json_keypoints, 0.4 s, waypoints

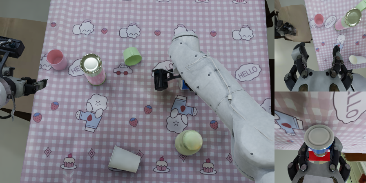R 532 -198 29, 1 -25 -97, 100 8 -1, 71. L 458 310 202, 49 -9 -87, -17 -98 0, 86. Camera 225 -11 924, 28 1 -96, 4 -100 0
{"right": {"points": [530.7, -167.2, 145.4, 487.1, -201.5, 29.7, 577.7, -194.0, 29.1]}, "left": {"points": [399.0, 320.0, 306.2, 449.0, 257.7, 202.2, 467.4, 361.6, 202.4]}}

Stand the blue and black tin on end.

{"right": {"points": [532.5, -167.4, 169.9, 509.6, -199.1, 53.7, 559.7, -195.1, 53.6]}, "left": {"points": [399.1, 320.0, 306.3, 449.0, 257.1, 202.3, 467.6, 362.4, 202.5]}}
